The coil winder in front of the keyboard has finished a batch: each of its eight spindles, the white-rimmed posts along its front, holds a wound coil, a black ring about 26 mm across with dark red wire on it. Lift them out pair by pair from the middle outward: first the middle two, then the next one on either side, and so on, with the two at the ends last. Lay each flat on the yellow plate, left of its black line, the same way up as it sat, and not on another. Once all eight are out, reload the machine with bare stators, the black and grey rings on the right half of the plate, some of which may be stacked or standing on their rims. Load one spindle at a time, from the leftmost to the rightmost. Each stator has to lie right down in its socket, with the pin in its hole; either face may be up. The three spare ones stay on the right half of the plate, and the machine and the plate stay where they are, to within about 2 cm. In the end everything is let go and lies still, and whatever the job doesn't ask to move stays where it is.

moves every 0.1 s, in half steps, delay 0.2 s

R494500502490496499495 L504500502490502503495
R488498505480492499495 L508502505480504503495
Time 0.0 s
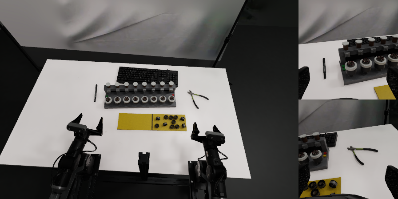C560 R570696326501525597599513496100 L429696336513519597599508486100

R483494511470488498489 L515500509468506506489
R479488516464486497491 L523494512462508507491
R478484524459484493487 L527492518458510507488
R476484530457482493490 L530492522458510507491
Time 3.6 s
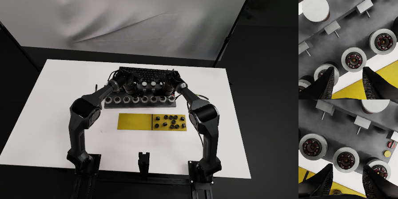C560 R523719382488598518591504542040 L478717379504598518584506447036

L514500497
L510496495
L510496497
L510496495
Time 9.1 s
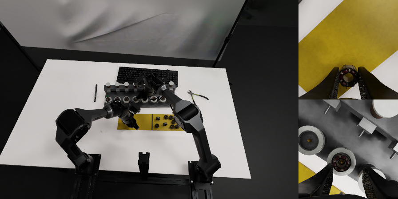C560 R496722381484597517580502561040 L473735342508598516572505431024

R488500499
R492500497
R496500498
hold
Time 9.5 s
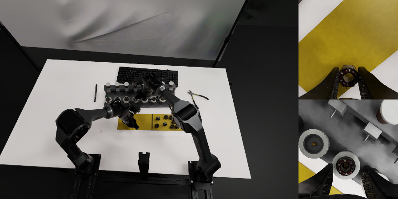C560 R494722382483597518579502562040 L473735342508599515572505431024

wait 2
L500510500498500502490
L500520500
L500534500496500504490
L500546500494500504490
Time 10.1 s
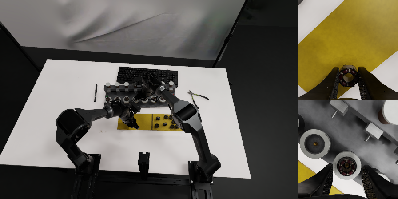C560 R494722382484597517579502562040 L473736342507599515572505431024

R498510500 L500536500
R498520500500500498500 L502520502
R498532502498500498500 L502508504
R498542502496500498500 L500506504
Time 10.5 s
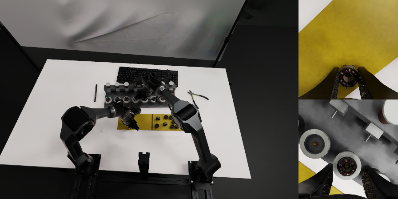C560 R494723381484597517579502562040 L473741342505599512573505431024

R498532504 L500504504502502500514
R496516504 L500504504502502500509
R496506504 L498486506
R496506504 L494470506500500500500
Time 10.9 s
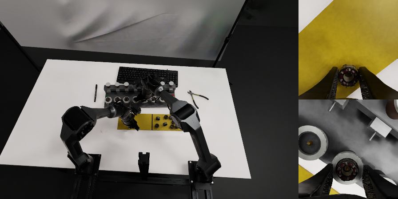C560 R494727381485598515579502562040 L473741342505599513573505432034

R496504504 L483456517500496500500
R496504504 L474448528500492500500
R496504504502500502473 L463448541502486500500
R496504502502500500473 L455450549502484502500
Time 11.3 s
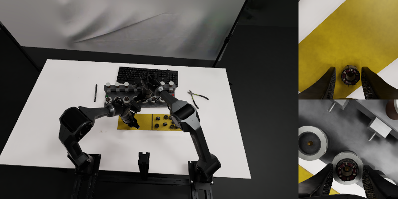C560 R494727381485598515579502562040 L472736345506599513574504433033

R500502500502500500486 L450450558502484502500
R502498498500500500488 L448452560500484502500
R502498500500500500489 L461464541500490502500
R502484498500500500489 L459468541500490502500
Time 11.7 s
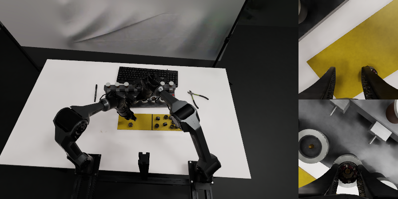C560 R493727382484597516579503562025 L466728354505599515581504442033

R502468498 L453470547500488502500
R502470498 L461476539502490502500
R497462482500496500490 L457480543500490502500
R493458464502492500490 L453484547498488502500
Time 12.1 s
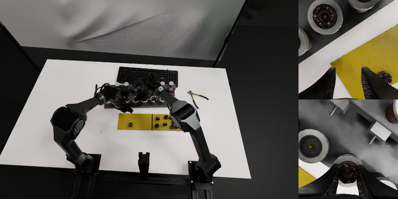C560 R493726382484598516579503562025 L461723362505598517585504448033

R490470441502488500490 L451486550498490502500
R483486423502484500490 L453492547498490502500
R481496429502484502490 L462498535498494502500
R481510433504484502490 L475500518
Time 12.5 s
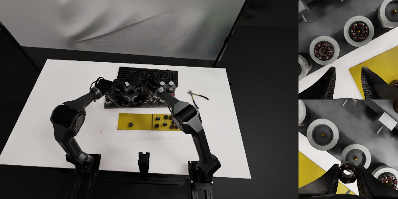C560 R492724373484598514576503565025 L455721371504598518588505454033

R483518435504482504490 L486500505
R484520441506484504490 L492500499
R484522439506484504490 L496500496
R482518441504484504490 L496502496
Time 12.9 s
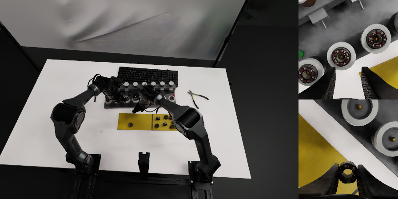C560 R490729361483598513569503572025 L452721373504598518589505455033

R482516447504486504490 L496502496
R485508461504488504490 L496500496
R488502469504492504490
R488498473504494504490
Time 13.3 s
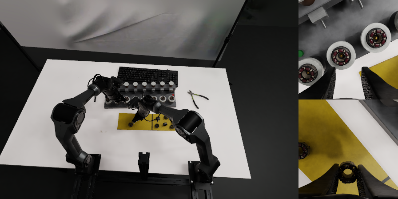C560 R488734351482598512563503577025 L452721373503599517589505455033

R490494477504496504490
R493494480504496504490
R493492484
R495492486
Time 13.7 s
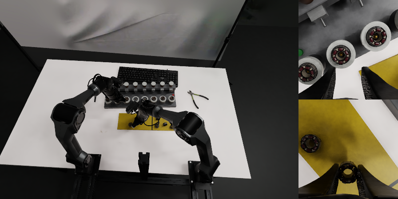C560 R487736347481597512561503579025 L452721373503599516589505455033

R495492488502498502490
R495492488
R495490490
R498488494
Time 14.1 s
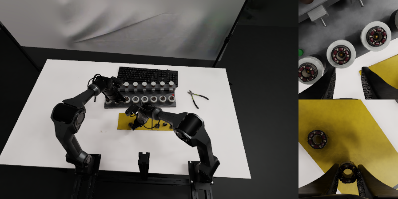C560 R486737344480597511560503580025 L452721373503599516589505455033

R498486500
R498486502
R498486502
R500486504
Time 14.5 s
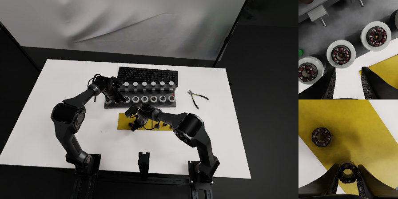C560 R486738343480597511560503580025 L452721373503599516589505455033

R500488504
R500492502
hold
hold
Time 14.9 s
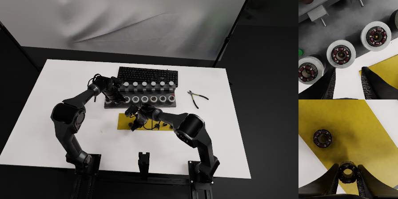C560 R486736343479597512560503580025 L452721373503599516589505455033

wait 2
R502512500
R502522500498498498490
R500534500
R500546500498498496490
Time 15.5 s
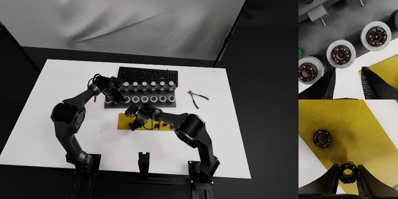C560 R486736343479597513560503580025 L452721373503599516589505455033

R500538498
R502524498
R502512500
R500508500
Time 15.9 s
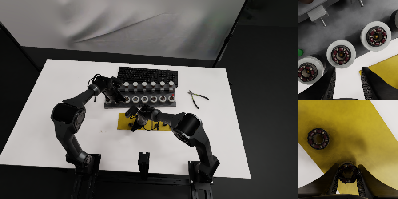C560 R486741343480597512560502580025 L452721373503599516589505455033

R500508500498500498514
R500506500498500498509
R502484504
R505460508500502500500
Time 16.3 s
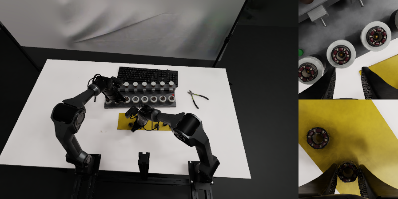C560 R486741343481597511560502580034 L452721373503599516589505455033

R518446527500510500500
R529440546498516500500
R531452548498516498500
R538456551498518498500
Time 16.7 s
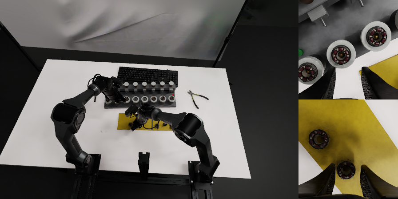C560 R487736347481597512562502578033 L452721373503599516589505455033

R540456553498518498500
R540458555498518498500
R544458561498520498500
R547460563496520498500
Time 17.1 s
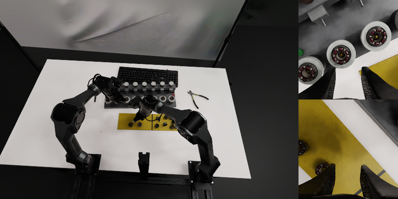C560 R492729356483598514569502572033 L452721373503599516589505455033

R546468559496520498500
R548478561496520498500 L521500507
R546486559494520498500 L537500511
R542490555494518498500 L543502513
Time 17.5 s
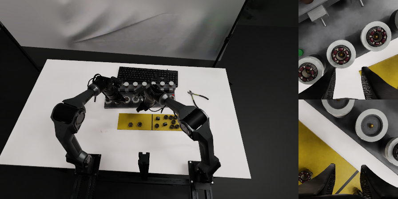C560 R498723367484597516577502564033 L452721373503599517589505455033

R533492538496512498500 L534508506
R526496528496510498500 L532510506
R522500523496508498500 L533510508
R520500521496506498500 L535508508
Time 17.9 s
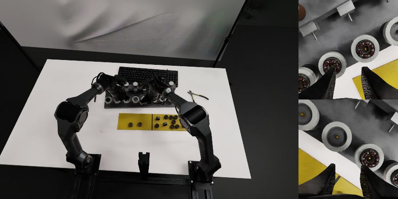C560 R504722376486598516582502558033 L458720376504598517589504455033

R519500519496506498500 L530508506
R517500515496504500500 L524508504
R515500513 L520508503
R515500511496504500500 L520508503
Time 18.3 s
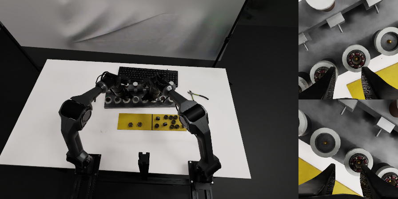C560 R506722379487598516583502555033 L463720378504598517589505455033

R513500511 L520508503
R513500509 L520508503
R510500505 L514508499
R506500502 L510510497
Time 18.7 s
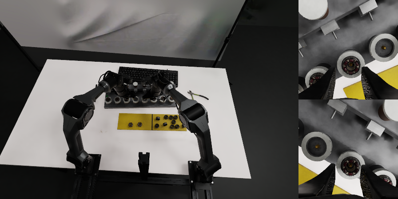C560 R507722382487598516584502554033 L465720379504598517589505455033

R504500498 L506510496
R504498498 L504508496
R504498498 L504508496
R504498496 L504508496
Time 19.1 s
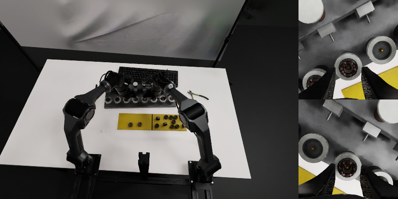C560 R508722382487598516584502554033 L466720379504598517589505455033

R502500498 L504506498
L502504498
hold
hold
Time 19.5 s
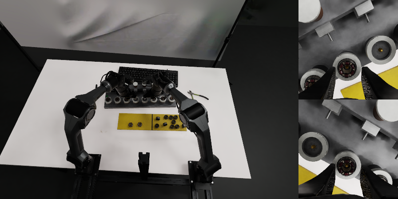C560 R508722382487598515584503554033 L467721378503599516589505455033

hold
R496510496500500498500 L496510504
R492522495498500496500 L490520507498498502500
R492534495496500496500 L490534507496498502500
R494544496494500496500 L493542509494498502500
R498530500 L498530506
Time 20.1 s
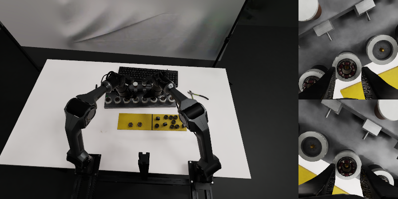C560 R508725382488598513584503554033 L466724378502599514589505455033

R500514504 L502516506
R498508504 L502508506
R498508502 L500508506
R498506502 L498508504
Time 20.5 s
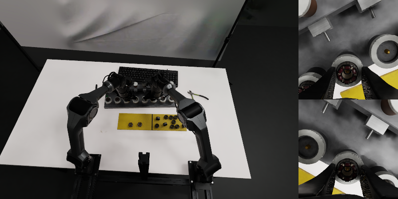C560 R508727381489599511584503554033 L466726378501599513589505455033

R498506502 L498506504
R498506502502500500479 L498506504502500500479
R498506500502500500479 L500506504502500500479
R498504500502500500488 L500504502500500500487
R500500500502500500488 L500500500500500498488
R500484500502500500488 L500484500500500498488
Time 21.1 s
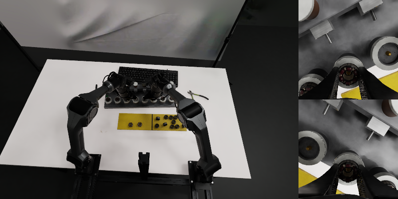C560 R508727381489599511584503554025 L466726379501599514589505455025

R500468500 L500470500
R493460482502496500490 L497462484502502500490
R487454463502492500490 L496454468502504498490
R484468441502486500490 L490466445502508498490
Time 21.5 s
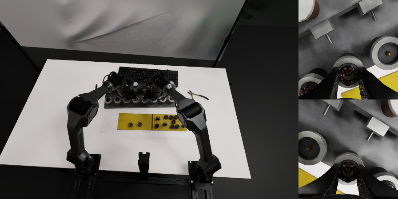C560 R508726381489599511584503554025 L466725379501599513589505455025

R478488421502482500490 L489486425502510498490
R479500427504484502490 L493498426502510498490
R477512433506484504490 L497512432504512498490
R475518436506482504490 L497520434504512496490
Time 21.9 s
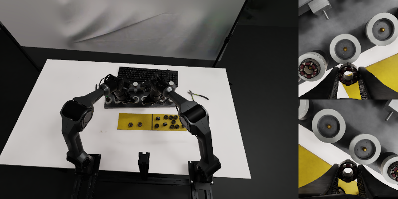C560 R506725369489599509580503560025 L463724368501599513588506453025

R476518442506482504490 L498522438506512496490
R476520440506482504490 L497526436506512496490
R478520441506484506490 L498524440506512496490
R478516447506484506490 L498522446504510496490
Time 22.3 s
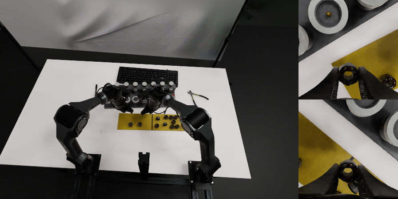C560 R504731358488599509575503567025 L461729357502599514585506448025

R481510461506488506490 L501514460504508496490
R482502469506490504490 L504506468504506496490
R484498473506492504490 L504502472504506496490
R488496477504494504490 L502500474504506496490
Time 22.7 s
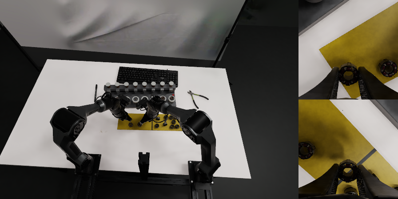C560 R501735349486599509569503572025 L460734349503599514583505445025

R489494481504496504490 L502498478504504498490
R491494485 L503496480504504498490
R491494487 L503496482
R491492487504498504490 L501496484
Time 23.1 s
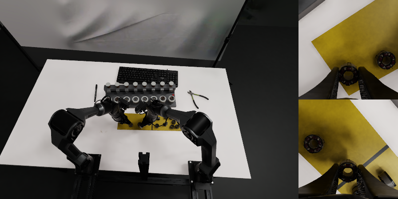C560 R500737346485598509567503574025 L460736346504599515582505443025

R491492487504496502490 L501496484
R491492491 L501494488
R494490496 L501492492
R496488500 L502492496
